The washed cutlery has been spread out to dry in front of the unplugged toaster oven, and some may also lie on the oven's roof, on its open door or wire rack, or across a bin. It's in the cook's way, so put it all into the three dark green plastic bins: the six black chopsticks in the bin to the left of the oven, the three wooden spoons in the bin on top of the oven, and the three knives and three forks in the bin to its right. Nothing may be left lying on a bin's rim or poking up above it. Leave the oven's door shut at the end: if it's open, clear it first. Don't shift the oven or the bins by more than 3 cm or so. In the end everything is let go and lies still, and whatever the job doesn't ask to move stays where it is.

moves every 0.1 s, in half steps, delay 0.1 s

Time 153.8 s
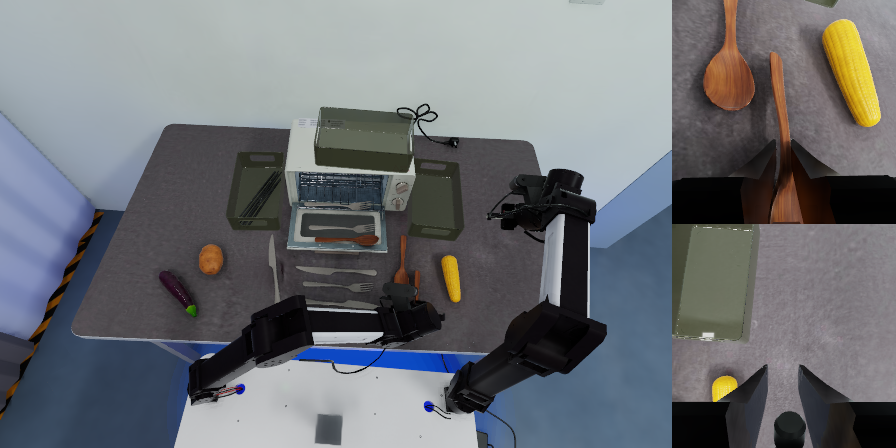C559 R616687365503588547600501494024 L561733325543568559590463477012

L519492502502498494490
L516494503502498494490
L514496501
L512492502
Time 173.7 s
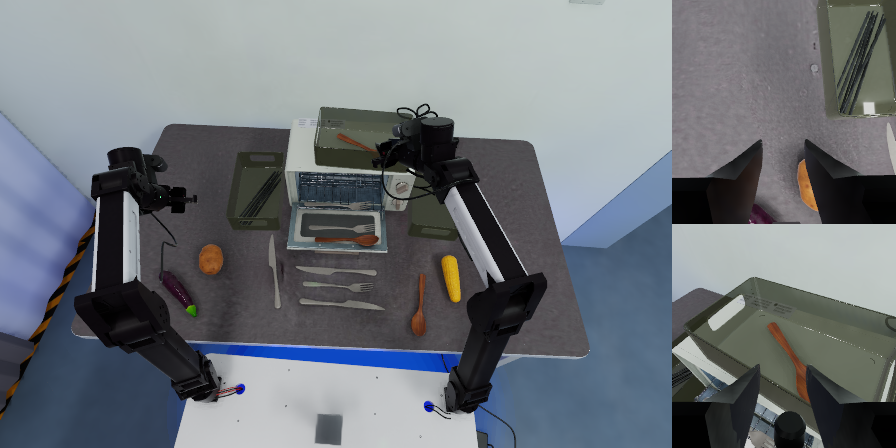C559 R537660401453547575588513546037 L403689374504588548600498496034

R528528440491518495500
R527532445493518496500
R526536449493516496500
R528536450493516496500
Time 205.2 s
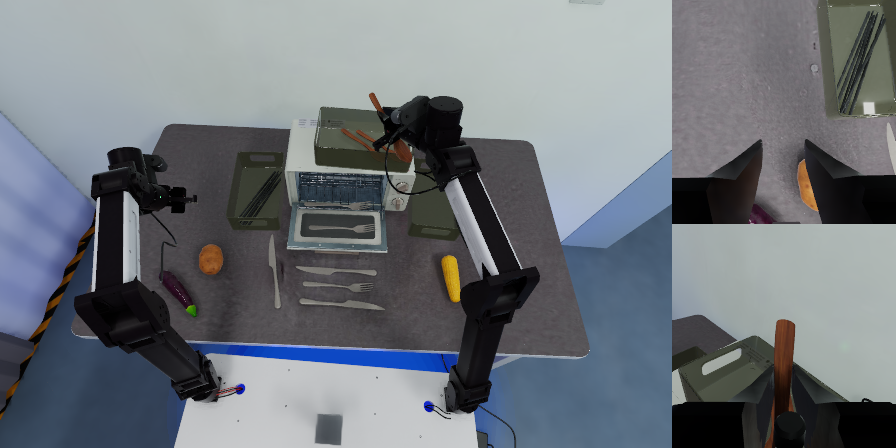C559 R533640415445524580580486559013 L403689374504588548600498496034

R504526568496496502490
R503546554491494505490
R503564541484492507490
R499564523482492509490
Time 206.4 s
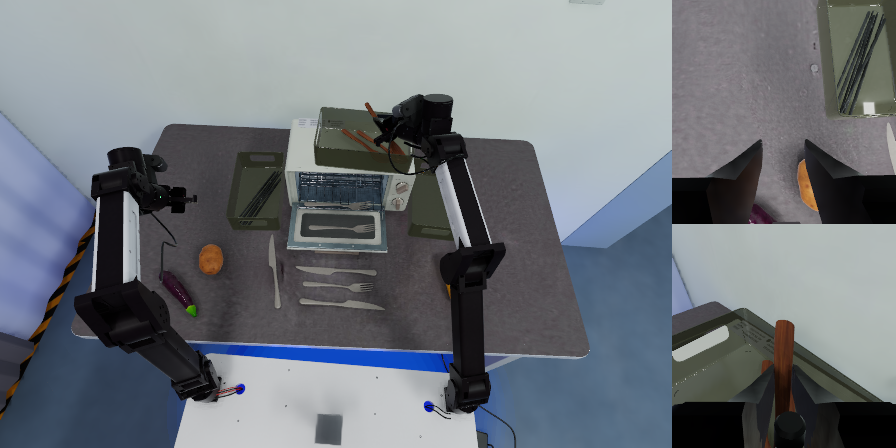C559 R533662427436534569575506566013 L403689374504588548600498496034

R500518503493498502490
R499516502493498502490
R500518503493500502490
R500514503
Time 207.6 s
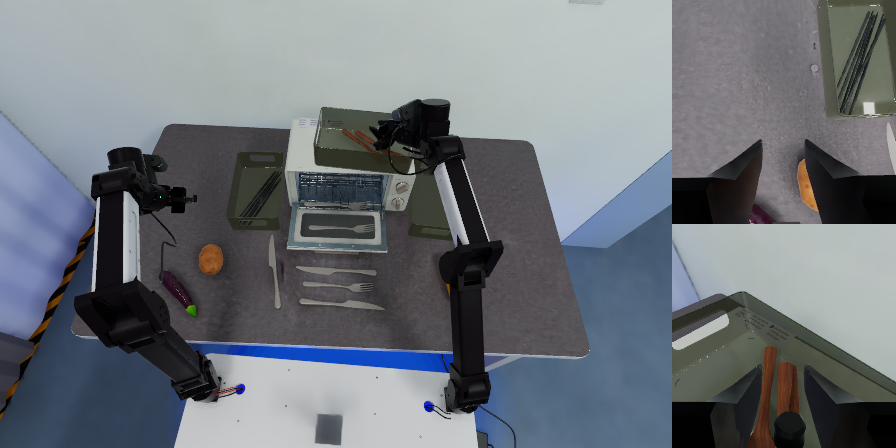C559 R533666427435537566574511567036 L403689374504588548600498496034

R500492503
R500504503
R502504504
R498492493501498496500
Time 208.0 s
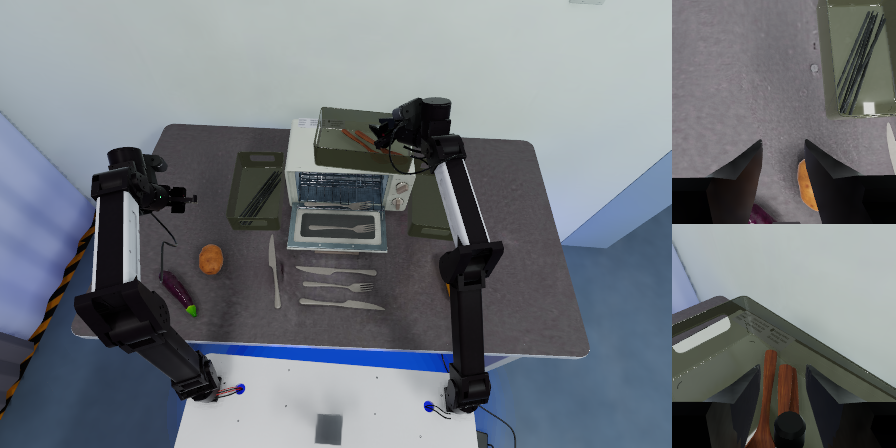C559 R533666427435537566574511567036 L403689374504588548600498496034

R494480479502496494500
R486478457500492487500
R480476440501490483500
R477478430502486478500
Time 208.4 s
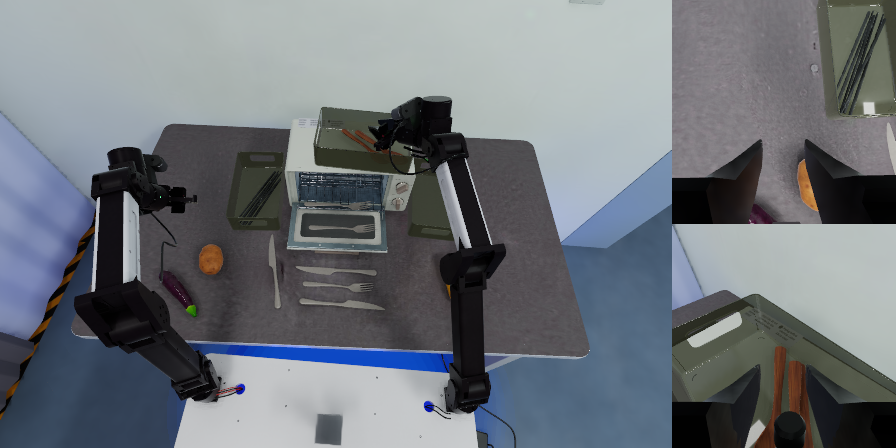C559 R530662419434542562571508570036 L403689374504588548600498496034

R479484431502486476500
R480500432500486474500
R479510431497486475500
R478516433500484474500
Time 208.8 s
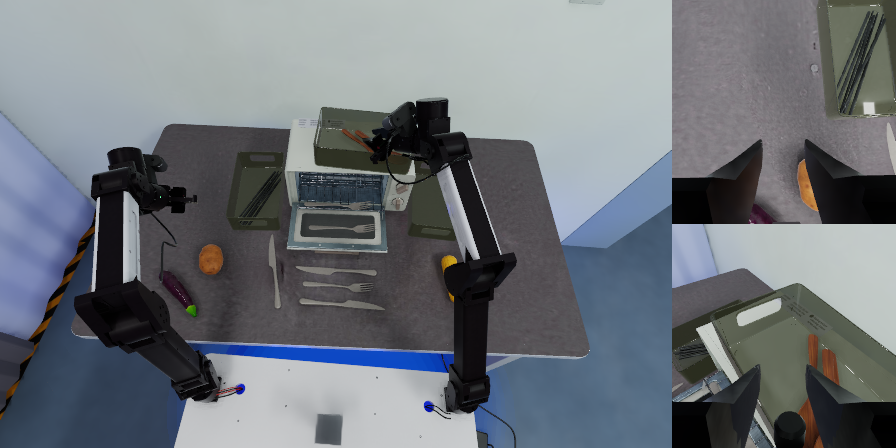C559 R526659407434550556565500576036 L403689374504588548600498496034

R478520433499484473500
R478534441499482473500
R479546447499482473500
R481558456499482473500
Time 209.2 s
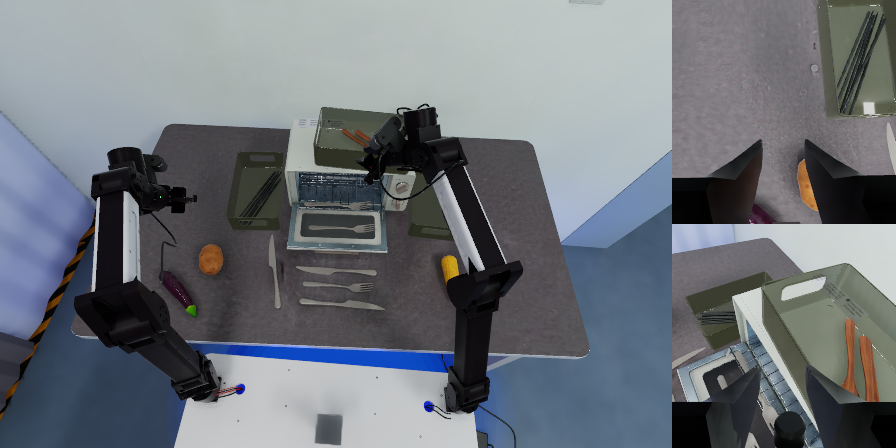C559 R521663395436561547555493583036 L403689374504588548600498496034

R482562462499482473500
R484564469499482473500
R484566472497482475500
R483568476499482476500
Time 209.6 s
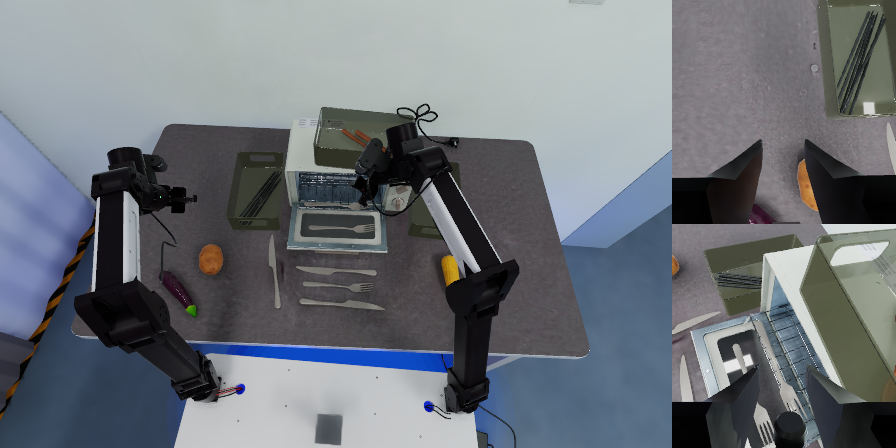C559 R517675387442572538543488589036 L403689374504588548600498496034

R482572478498482477500
R484574482496482476500
R484574482496482476500
R485576483496484476500
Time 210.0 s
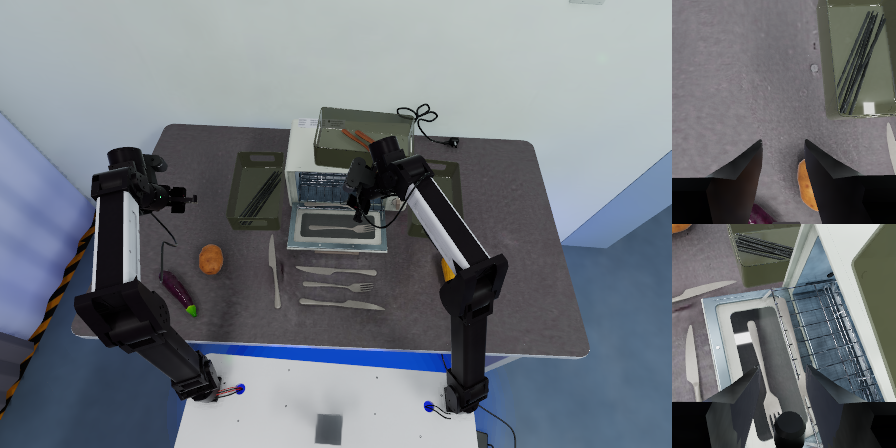C559 R513690382450582528529486595036 L403689374504588548600498496034

R485576483496484476500
R486576486496482479500
R486578489496482479500
R494550495499488486500
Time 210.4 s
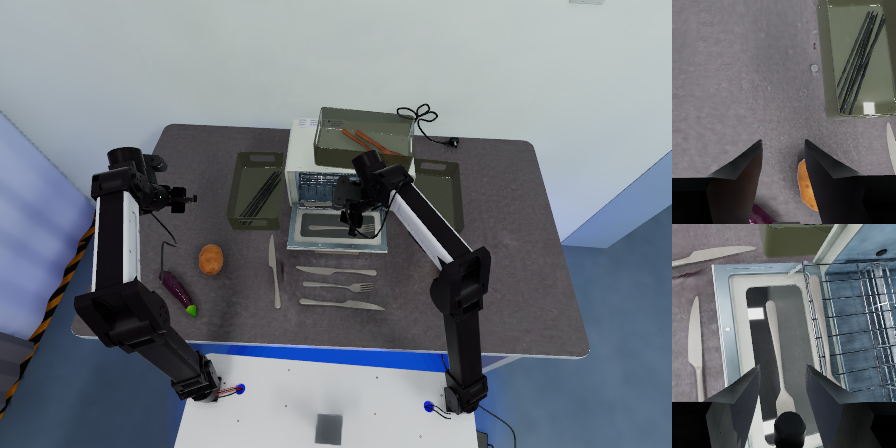C559 R510702379457588521519486597036 L403689374504588548600498496034

R494544501497490487500
R495542503497490487500
R493550502496490486500
R496532499498492490500
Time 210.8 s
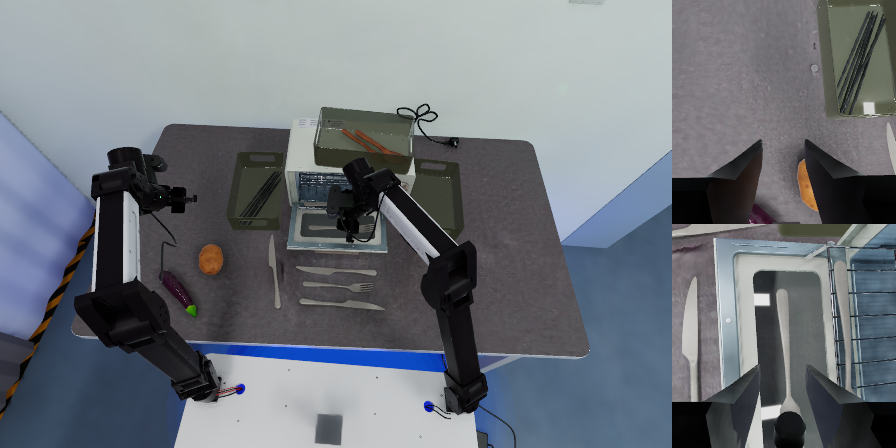C559 R508712378464592515510488599036 L403689374504588548600498496034

R497522503499494494500
R498520509
R498524509498496496500
R498522509
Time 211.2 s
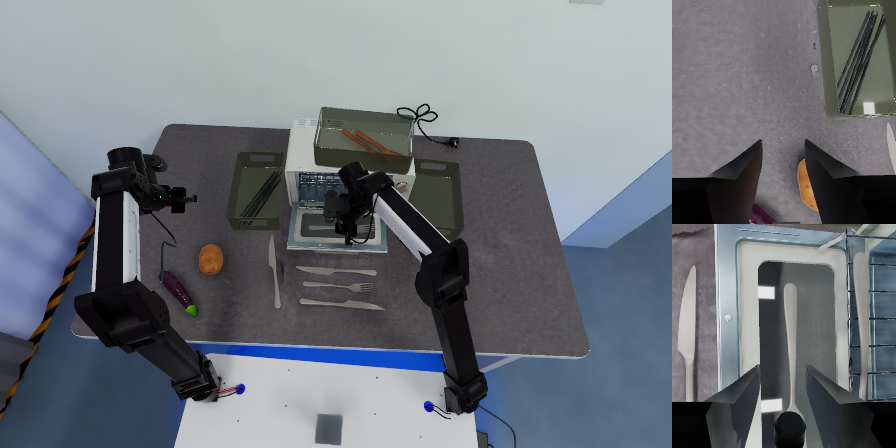C559 R508716379466593513508489599036 L403689374504588548600498496034

R499518507
R501518506501496496500
R501518508
R501518508501496496500
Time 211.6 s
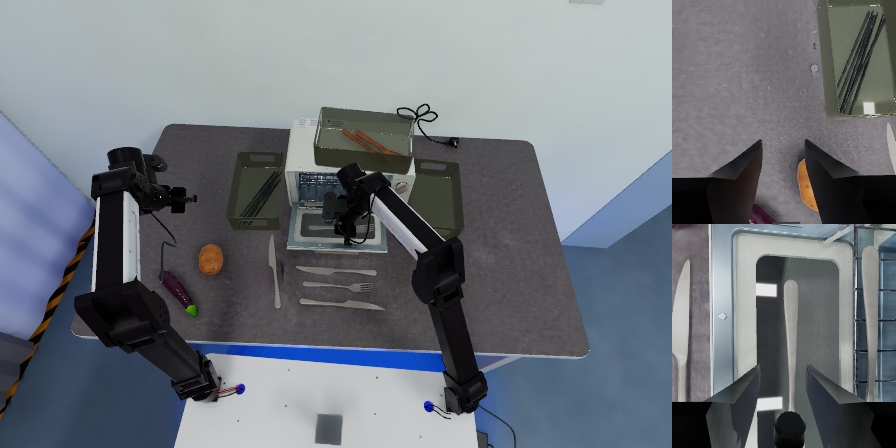C559 R507719379467594512506490599036 L403689374504588548600498496034

R499510507
R499506504
hold
R502504501
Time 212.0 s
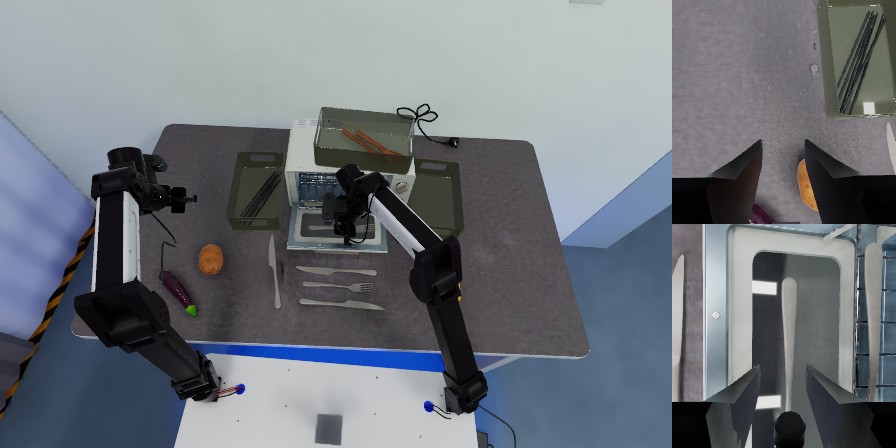C559 R507720380468594512505489599036 L403689374504588548600498496034

R502504501
R502504501
R502504501
R502504501
R502504501
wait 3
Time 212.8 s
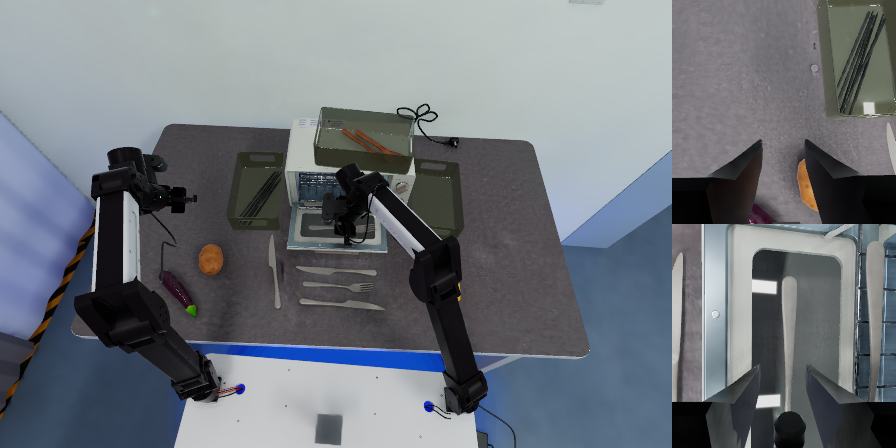C559 R507721380468594512504489599036 L403689374504588548600498496034

hold
R499510502500500500487
R500516503500500500487
R502520504500500500491
R502518504
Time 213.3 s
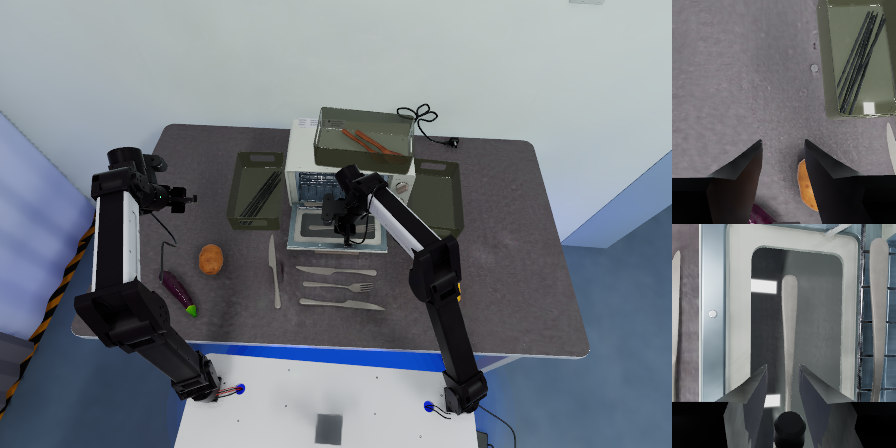C559 R507723381468594511504489599024 L403689374504588548600498496034

R499512504
R498512506
R499514507
R499512507
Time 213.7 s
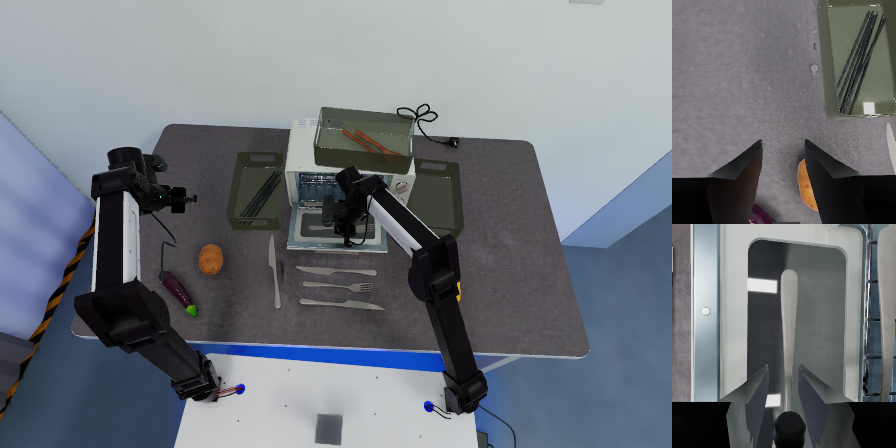C559 R507724381468594512504489599023 L403689374504588548600498496034

R501512506
R502510504
R502510501
R502510501
R502512501
R502512501
R502510501
R502510501
R502512501
R502512501
R502510501
R502510501
R503512500
R503512500498500499477
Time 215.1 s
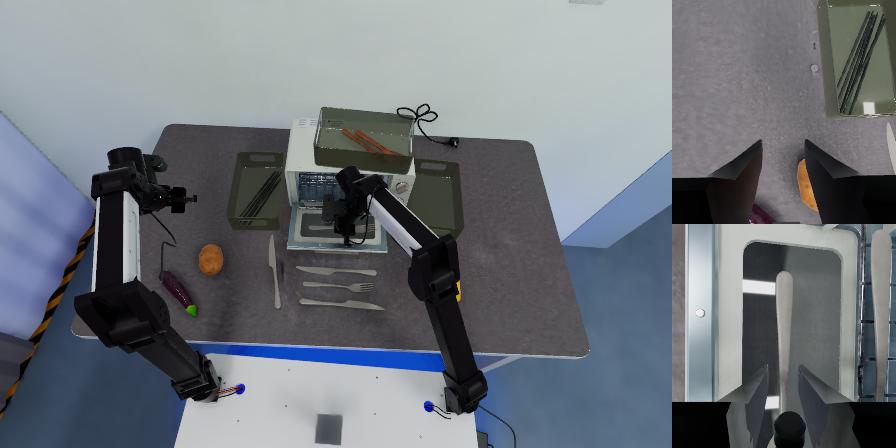C559 R507724382467594512504489599023 L403689374504588548600498496034

R503510500498500499477
R503510500500502497489
R503510500500502497494
R503510500500500497494
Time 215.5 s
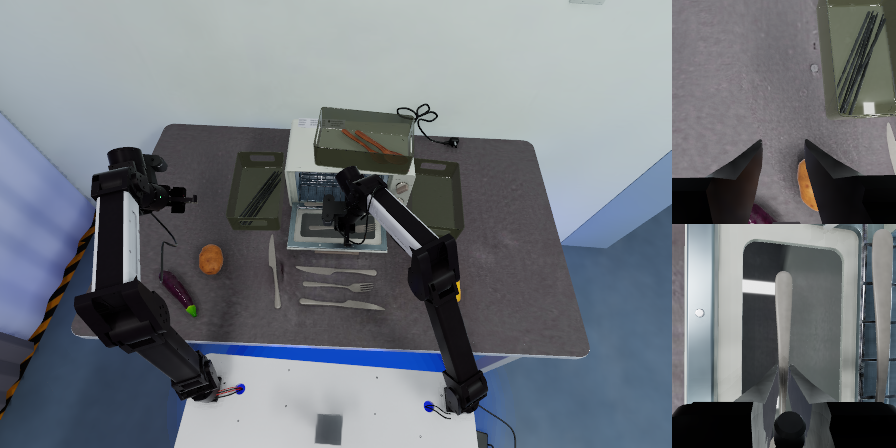C559 R507724382467594512504489599008 L403689374504588548600498496034

R504510498498500499494
R504502493
R503494487
R502478476
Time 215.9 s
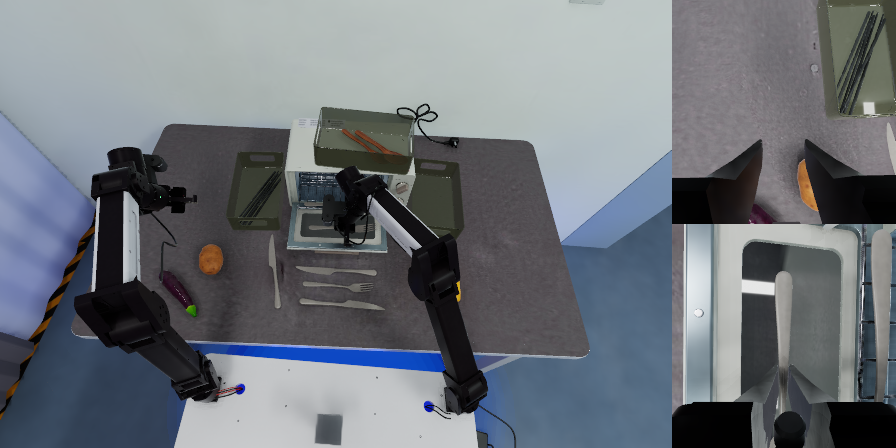C559 R507724382467594512504488599008 L403689374504588548600498496034

R500464469
R495448462
R496442461
R499462473
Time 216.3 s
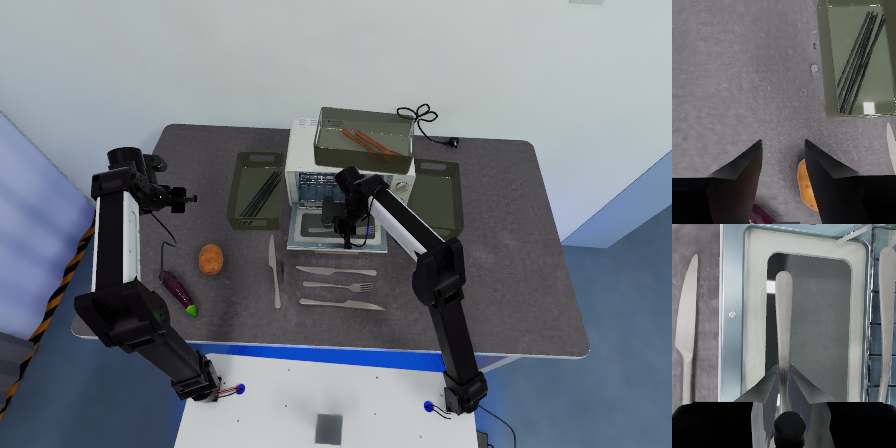C559 R507717375468594511503489599008 L403689374504588548600498496034

R500484487
hold
hold
hold
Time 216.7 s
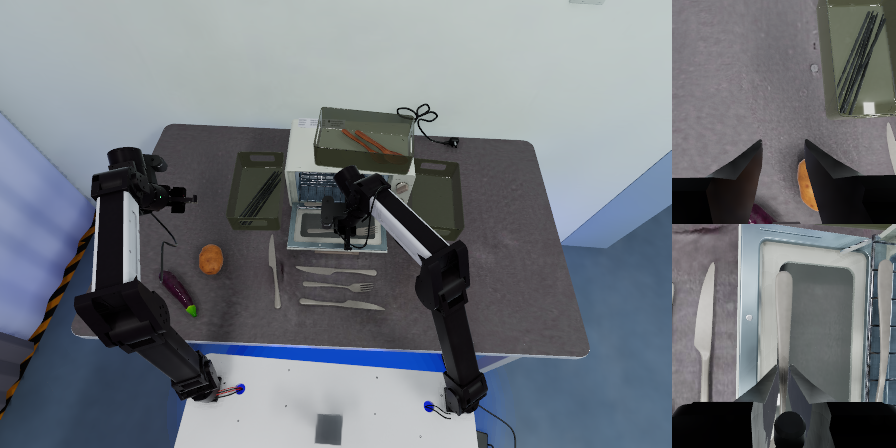C559 R507715374468594511503489599008 L403689374504588548600498496034

hold
hold
hold
hold
hold
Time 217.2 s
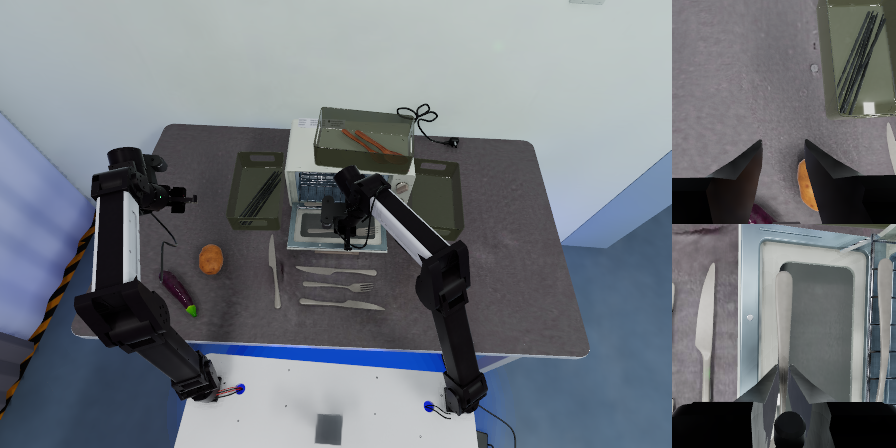C559 R507715374468594511504489599008 L403689374504588548600498496034

hold
R514494499500504500494
R527486496500508500494
R549484496500514500494
R565486499499520502494
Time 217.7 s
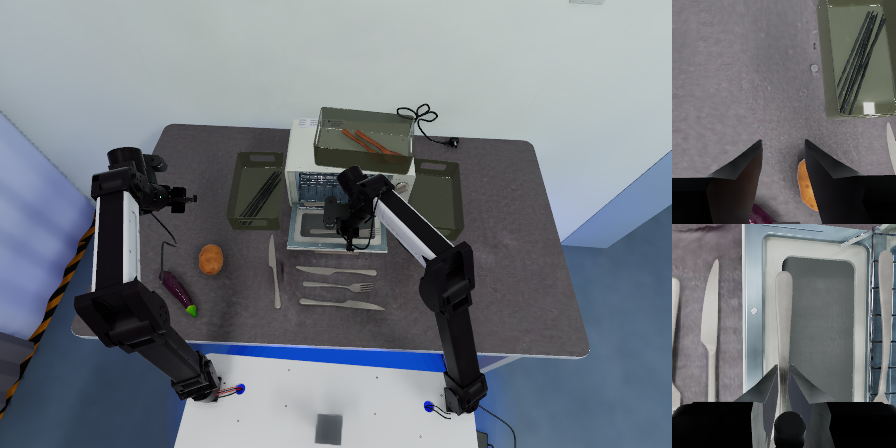C559 R510713372469594512506490599008 L403689374504588548600498496034

R574490501497522500494
R573492503497524500494
R571494501497522500494
R570494500499522502494
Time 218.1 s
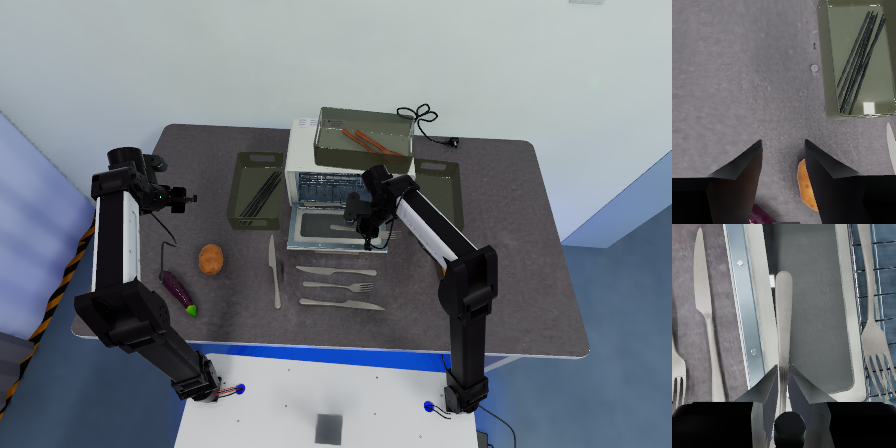C559 R524711372471595514521492597008 L403689374504588548600498496034

R573496503499522502494
R573496503499522502494
R571496501497522500494
R571496501496522502494
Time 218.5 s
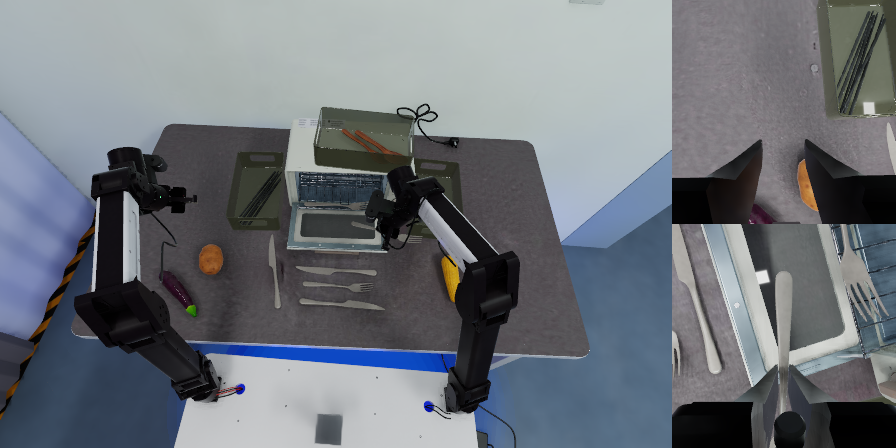C559 R541711372473595517537494593008 L403689374504588548600498496034

R571496501496524502494
R572496500496524502494
R571496499496522502494
R570498500496522502494
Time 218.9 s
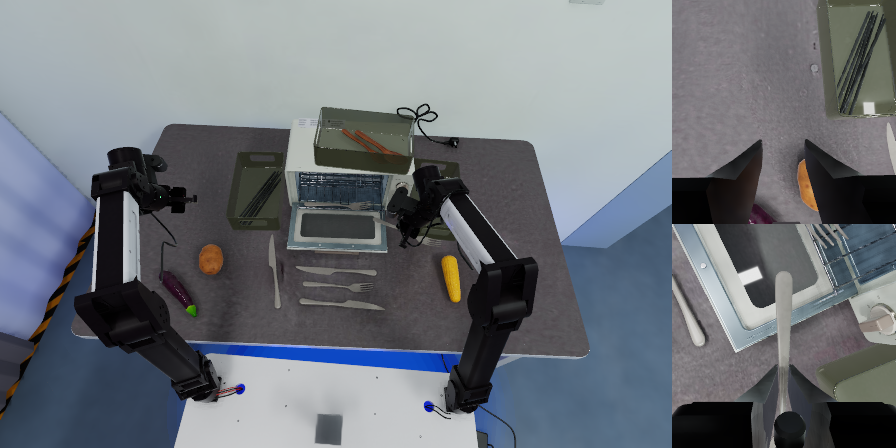C559 R553710373475595519549495587008 L403689374504588548600498496034

R571498501496524502494
R571498504496524502494
R569498510496524502494
R567498516495526503494
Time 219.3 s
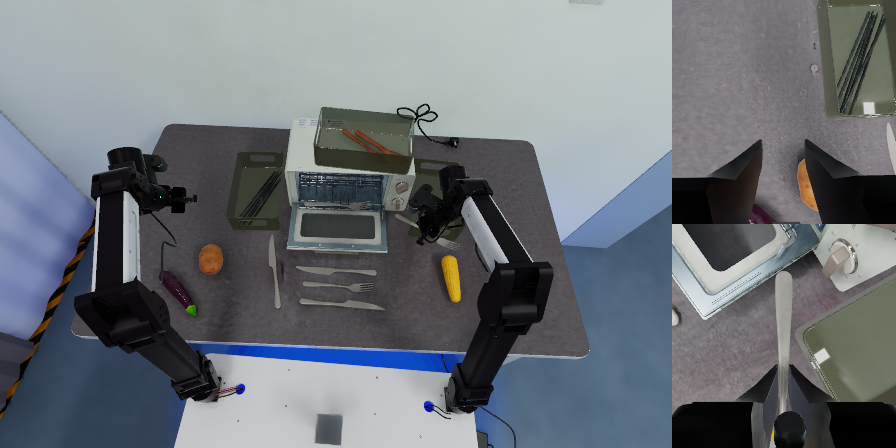C559 R569709373479595521564497577008 L403689374504588548600498496034

R561498529495528503494
R559502538495530503494
R544506551495528503494
R532508559495528503494
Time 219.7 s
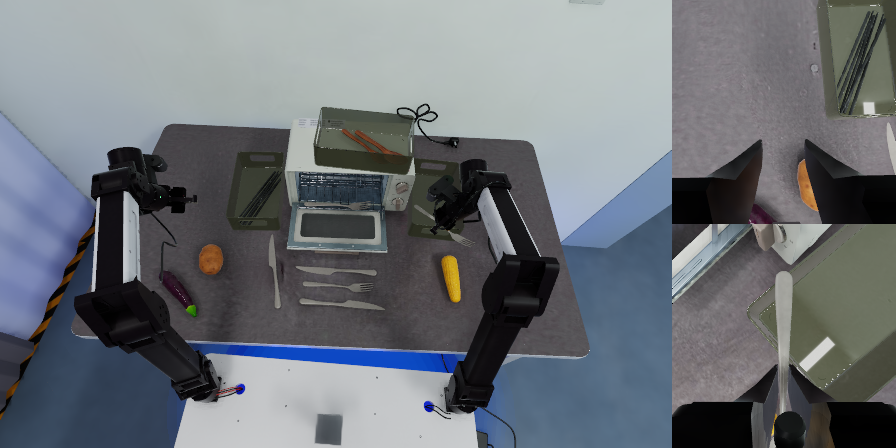C559 R581709381481595523577500564008 L403689374504588548600498496034

R517510565495526503494
R510514567495526503494
R504518568496524502494
R498522566497522503494
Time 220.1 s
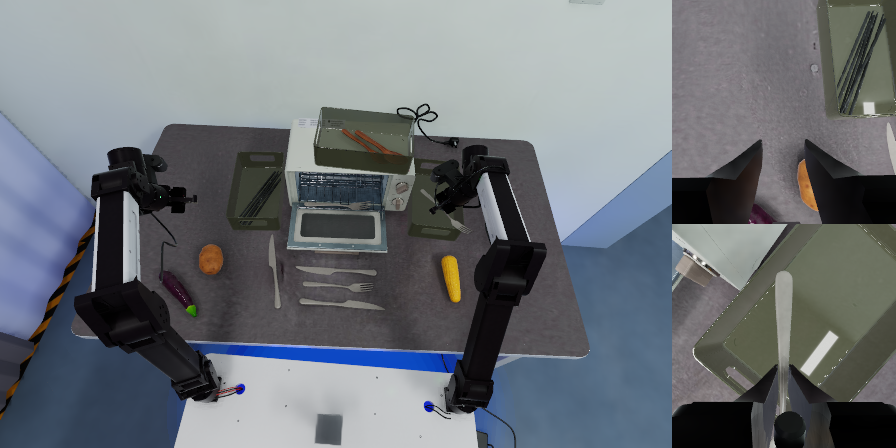C559 R584711394483595525586502551008 L403689374504588548600498496034

R495530563499520504494
R496536561499518504494
R502544558503514503494
R503550554504512501494
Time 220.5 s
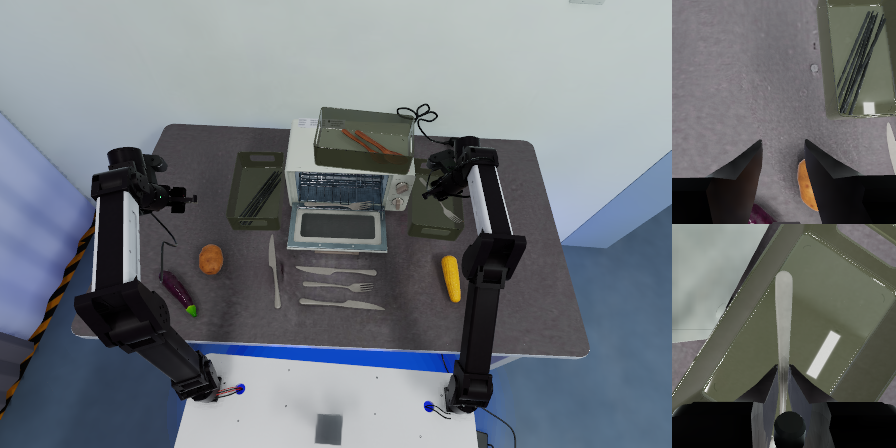C559 R583717406484595527591504541008 L403689374504588548600498496034

R505550551507510501494
R506546543508508499494
R505538535507504498494
R504522524507502498494
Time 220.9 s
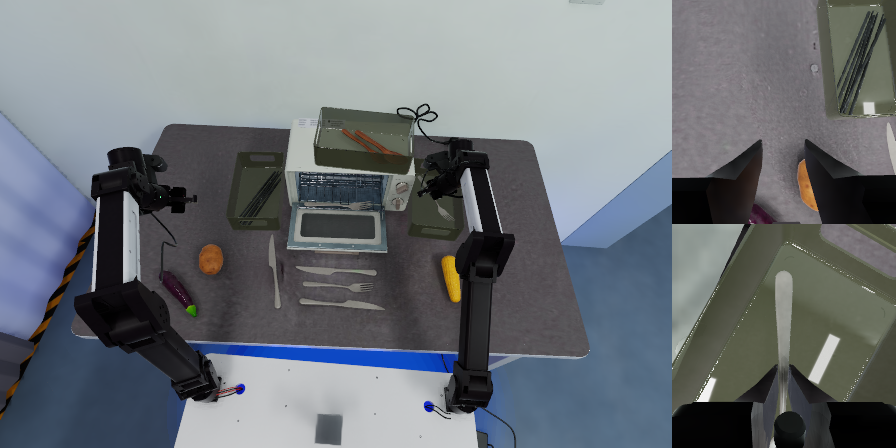C559 R584725413485594531593503537008 L403689374504588548600498496034

R503520518
R503518518504502498494
R503520518
R503522515503502497494
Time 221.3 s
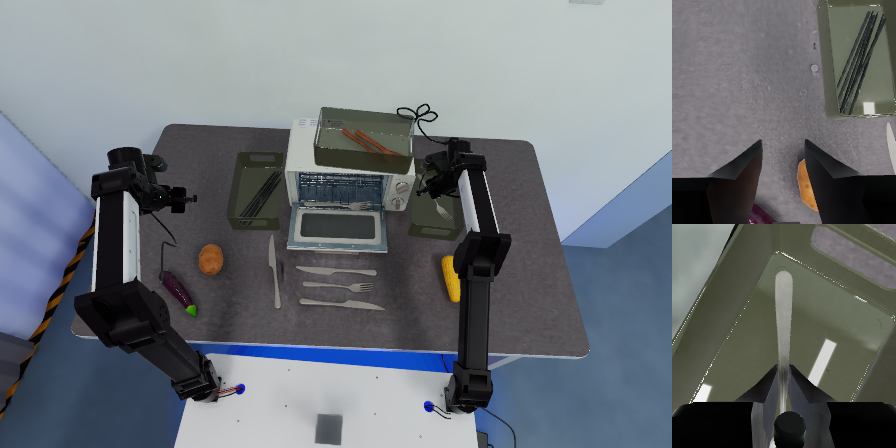C559 R584728417486593535593501536008 L403689374504588548600498496034

R504522511
R503518513504502498494
R503518513
R503516513
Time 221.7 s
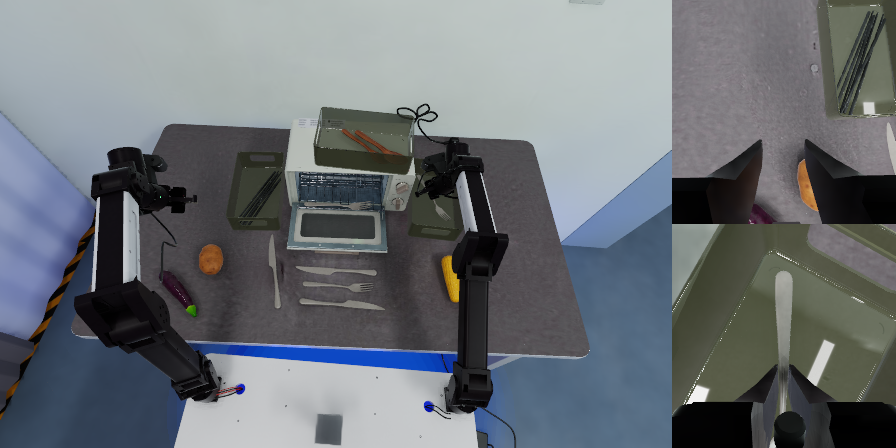C559 R585732418487593535594500535008 L403689374504588548600498496034

R501508511
R501510506
R502508501
R502506501
